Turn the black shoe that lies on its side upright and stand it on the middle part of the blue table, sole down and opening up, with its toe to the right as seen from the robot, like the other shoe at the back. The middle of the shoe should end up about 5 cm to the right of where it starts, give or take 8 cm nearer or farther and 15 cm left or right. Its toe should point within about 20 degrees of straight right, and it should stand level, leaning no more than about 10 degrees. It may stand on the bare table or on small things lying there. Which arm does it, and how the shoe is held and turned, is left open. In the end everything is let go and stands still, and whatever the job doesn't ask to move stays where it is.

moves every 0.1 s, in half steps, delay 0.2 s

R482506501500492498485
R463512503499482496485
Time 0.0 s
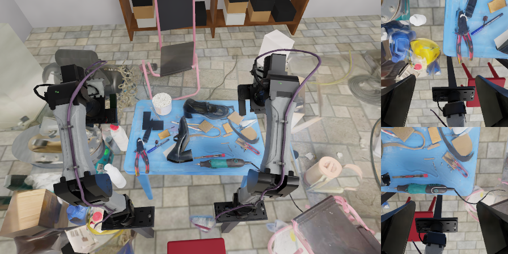C557 R555659368499587550600498506087 L419664360500590543600498505087

R441520506499468492490
R434520509501458490500
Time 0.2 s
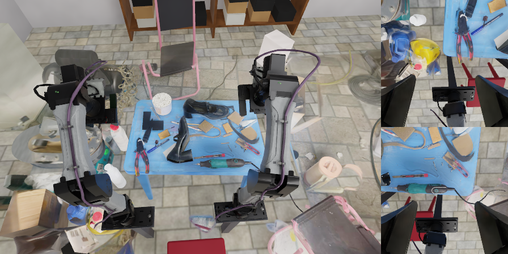C557 R553660368497588548600498510073 L419664360500590543600498505087

R428522510504446486500
R422520511504438482500
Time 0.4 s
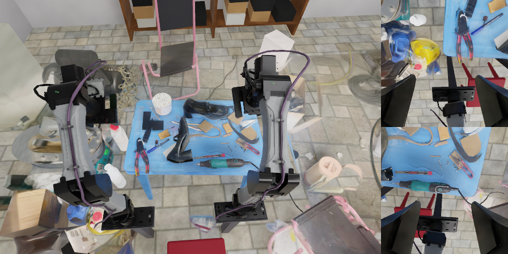C557 R547663369493589545598497521072 L419664360500590543600498505087

R418522511507430481500
R417524513505426480500
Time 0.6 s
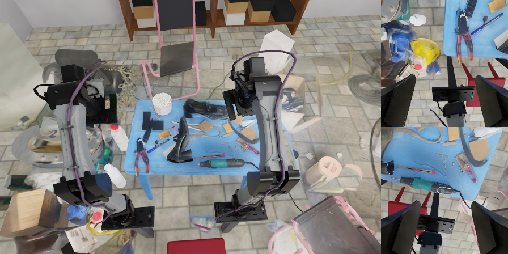C557 R540666369489590543593495536072 L419664360500590543600498505087

R423532516503426480500
R423534518503424480500
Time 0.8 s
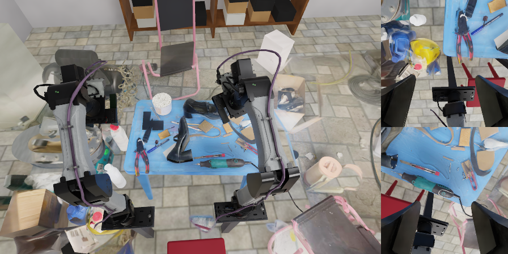C557 R533667369484590541584491553072 L419664360500590543600498505087

R423540518501422480500
R423540516501420480500
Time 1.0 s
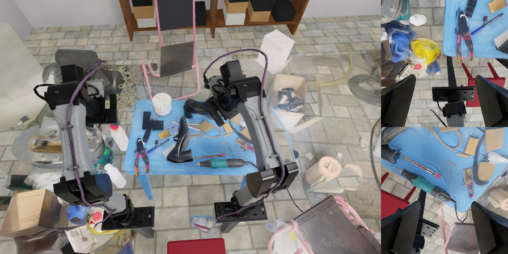C557 R527670370481591538572487568072 L419664360500590543600498505087

R425540514499418482500
R426540512498418484500
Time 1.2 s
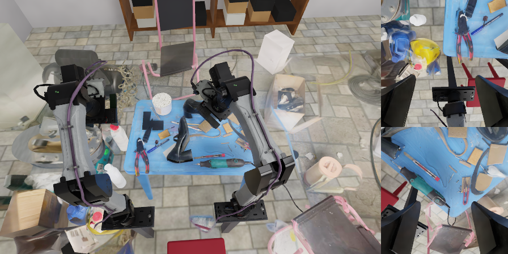C557 R521673371480592533557483581072 L419664360500590543600498505087

R428538508498416484500
R428534508498416486500
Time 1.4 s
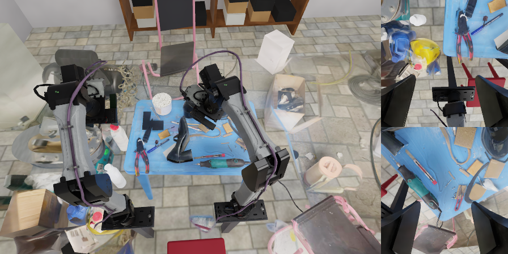C557 R516676372478594528538482591072 L419664360500590543600498505087

R430532506498414486500
R432528507498414488500
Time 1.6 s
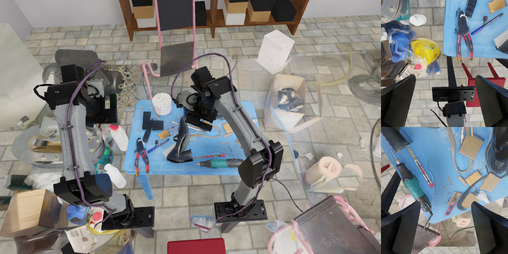C557 R511680372478595521518482597072 L419664360500590543600498505087

R439528504498414488500
R444526498496414485500
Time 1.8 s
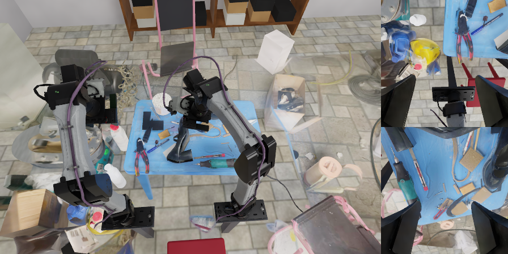C557 R505684374478596516497483598072 L419664360500590543600498505087

R448528495494414485500
R453530491490414482500
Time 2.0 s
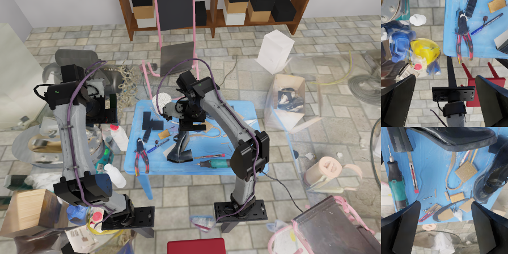C557 R501686375479597513477482596072 L419664360500590543600498505087

R460534486489414480500
R464534483489414480500
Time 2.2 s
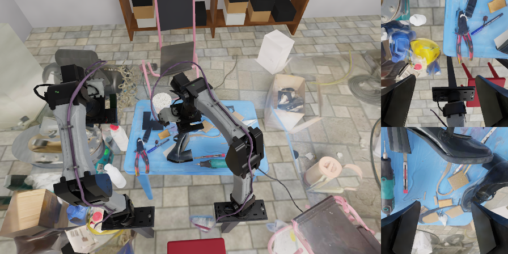C557 R497688376480598510462483591072 L419664360500590543600498505087

R470534482489414478500
R476532483489416478500
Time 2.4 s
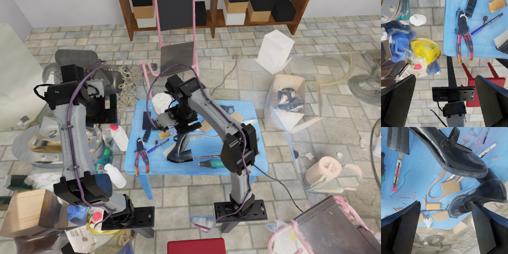C557 R492692377484599504439487579072 L419664360500590543600498505087

R484532484489422478500
R490532484491430477500
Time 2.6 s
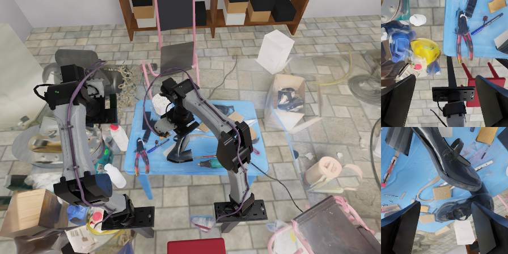C557 R489695377487599500424490565072 L419664360500590543600498505087

R494536485491444481500
R494538485492456483500
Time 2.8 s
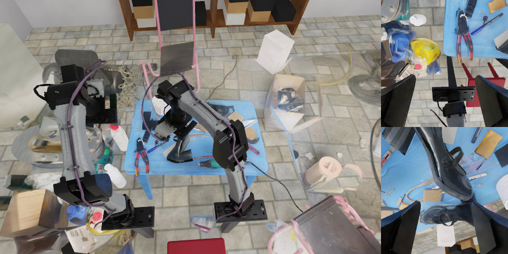C557 R487698377491600497414494551072 L419664360500590543600498505087

R500532486492472487500
R502528486494482487500
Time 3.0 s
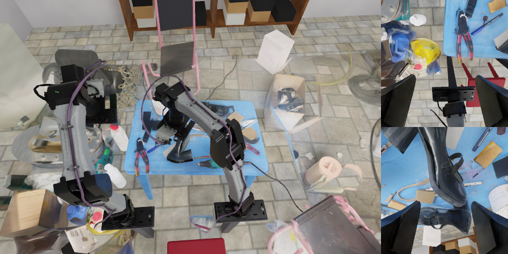C557 R485700377493600495409496540072 L419664360500590543600498505087

R506524487493490489500
R508522487493494489500
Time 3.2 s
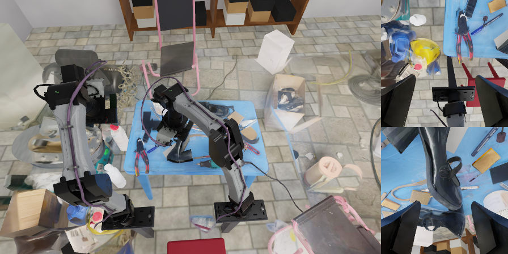C557 R484701376495600495407497536072 L419664360500590543600498505087

R510520487491496491500
R510518487491496491500
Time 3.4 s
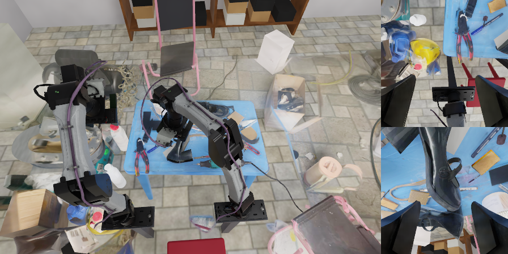C557 R484702376495600496406497535072 L419664360500590543600498505087

R510518485491496491500
R510518485491498491500
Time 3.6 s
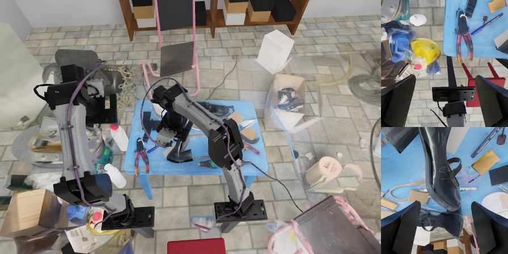C557 R484702376495600495406497534072 L419664360500590543600498505087

R510516485491498491500
R510516485491498491500
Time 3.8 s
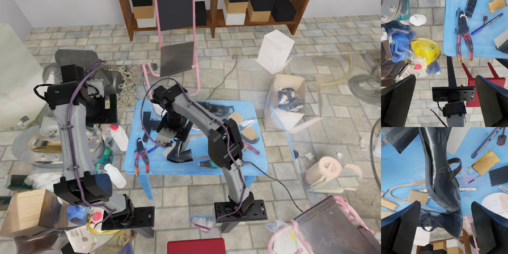C557 R484702376495600495406497534072 L419664360500590543600498505087

R510516485491498491500
R512516486493498491500
R510516485493498491500
R510514487493498491500
R508510489493498493500
R508510489493498493500
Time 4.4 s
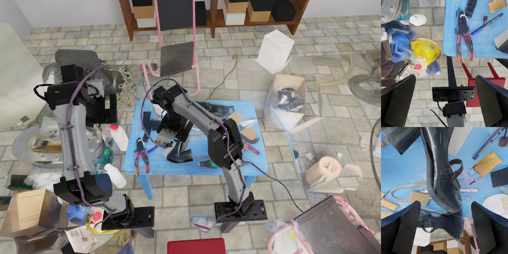C557 R484703376496600495406498534072 L419664360500590543600498505087

R508508489495498493500
R508506489495498493500
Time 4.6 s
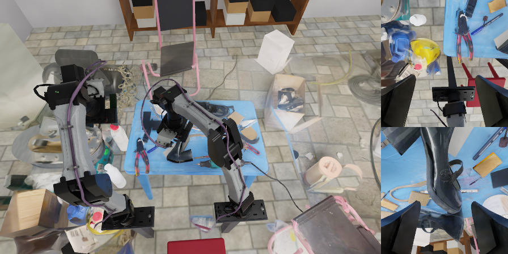C557 R484703376496600494406499534072 L419664360500590543600498505087

R508506489495498493500
R508506489495498493500
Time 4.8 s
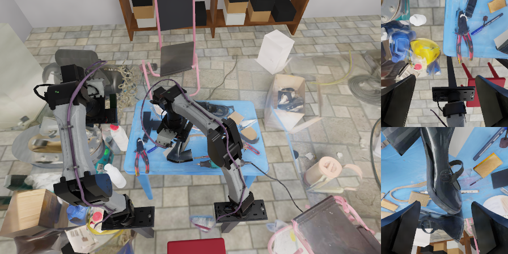C557 R484703376497600494406499534072 L419664360500590543600498505087

R508506489495498493500
R508506489495498493500
R508504489495498495500
R510502489495500495500
R509500491
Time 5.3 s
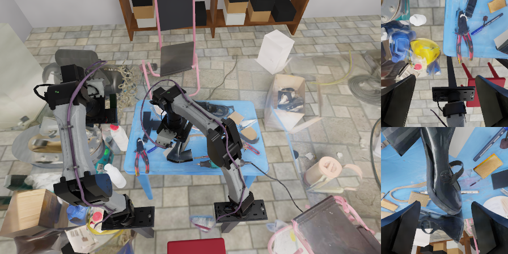C557 R484704376497600494406500534072 L419664360500590543600498505087

R509500491
R509500493
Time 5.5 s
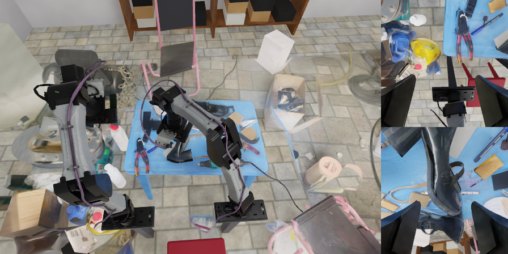C557 R484704376498600494406500534072 L419664360500590543600498505087

R507500493
R510516489497500495500
R512534488495500493500
R512558488495500493500
R503566496
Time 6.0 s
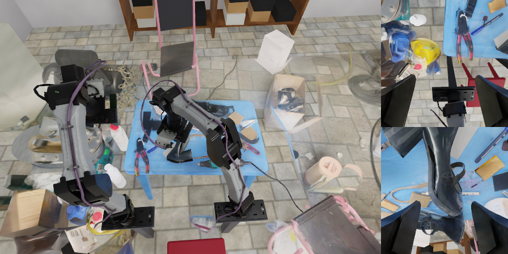C557 R486706374500600491406503533072 L419664360500590543600498505087

R495550505
R490544511505500505500
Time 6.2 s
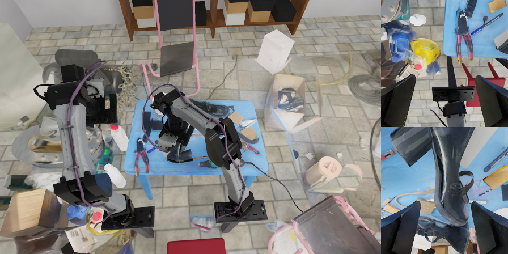C557 R487712372503599488406507533072 L419664360500590543600498505087

R488540514507500505500
R491544509505500505500
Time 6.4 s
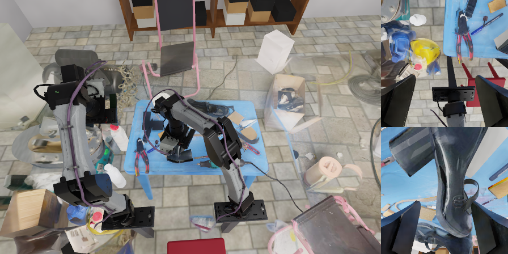C557 R487715373503599489406506533072 L419664360500590543600498505087

R493536509
R493532509
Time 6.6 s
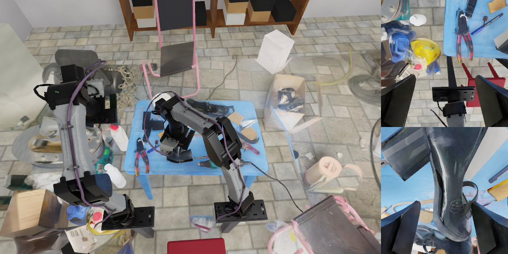C557 R487719373503599489406506533072 L419664360500590543600498505087

R493528509
R493526507
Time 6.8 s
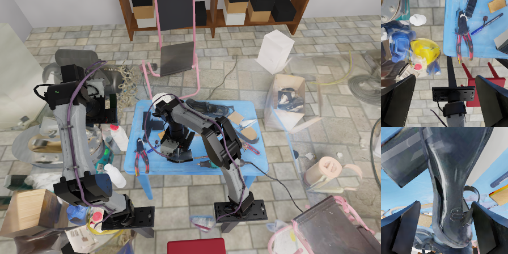C557 R487721373502599490406505533072 L419664360500590543600498505087

R495526505
R495522505
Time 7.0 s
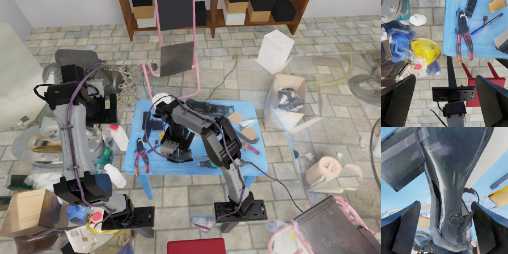C557 R487723373502600490406505533072 L419664360500590543600498505087

R497522504
R497522504
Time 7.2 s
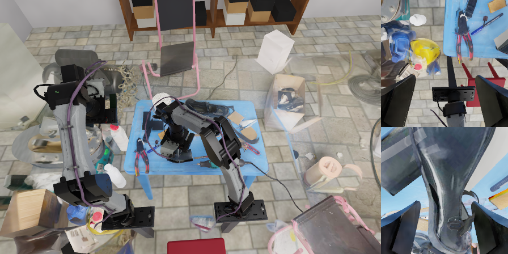C557 R486724373502600490406505533072 L419664360500590543600498505087

R498518502
R498514502
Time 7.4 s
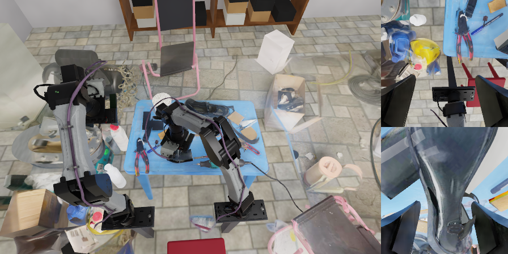C557 R486725373501600491406504533072 L419664360500590543600498505087

R497508504
R498508502
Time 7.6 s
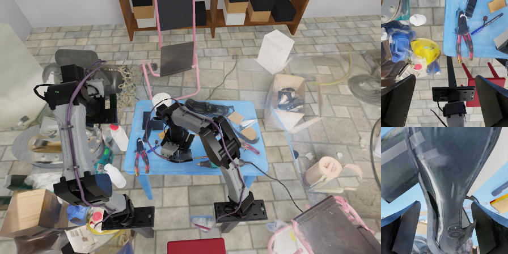C557 R486726373501600491406504533072 L419664360500590543600498505087

R498506502
R500506502
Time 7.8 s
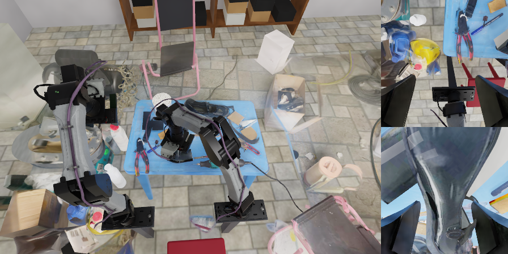C557 R486726374501600491406504533072 L419664360500590543600498505087

R500506500
R500506500
R500506500
R500506500
R500506500
R500504502
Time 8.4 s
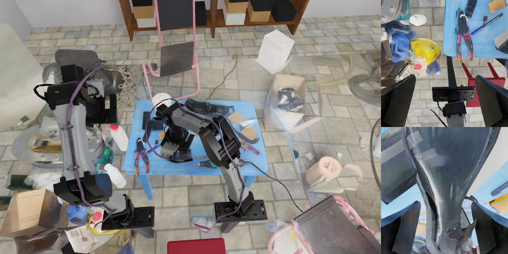C557 R486727374501600491406504533072 L419664360500590543600498505087

R498502502
hold
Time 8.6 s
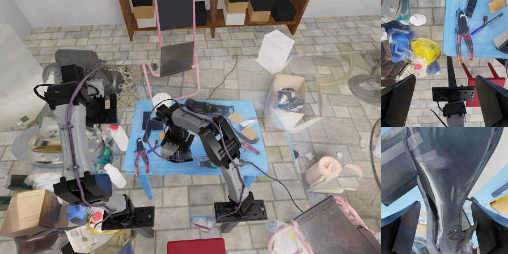C557 R486727374501600491406504533072 L419664360500590543600498505087

hold
hold
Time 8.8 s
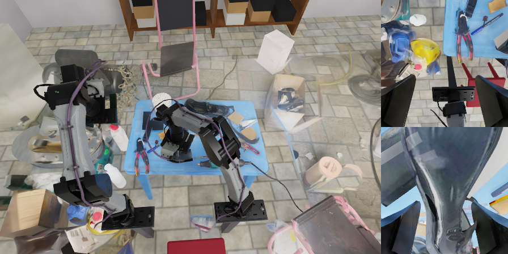C557 R486727374501600491406504533072 L419664360500590543600498505087

R500502500500500500460
R500502500500500500460
R500502500500500500460
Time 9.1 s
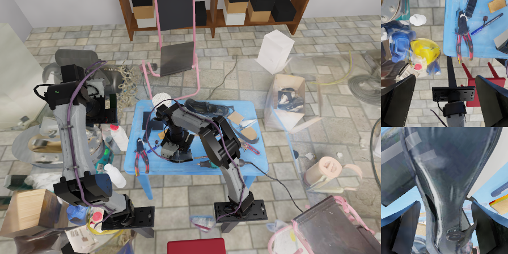C557 R486727374501600491406504533057 L419664360500590543600498505087

R500502500500500500461
R500502500500500500463
